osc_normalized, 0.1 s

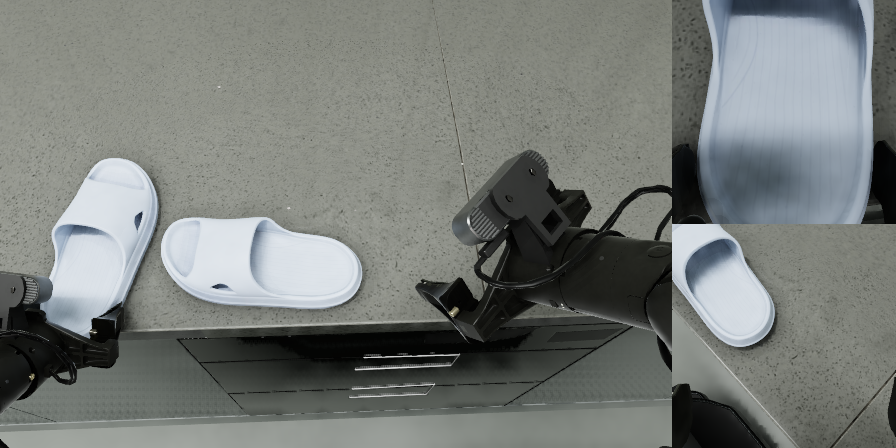R 209 -102 163, 47 50 -73, 73 -69 0, 99. L 208 305 15, 69 -11 -72, -15 -99 0, 88. Camera 2 18 633, 45 -1 -89, -2 -100 0

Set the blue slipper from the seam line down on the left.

[0.000, 0.000, 0.000, 0.000, 0.000, 0.000, -1.00, -0.001, -0.005, -0.001, -0.003, 0.001, -0.003, -0.05]
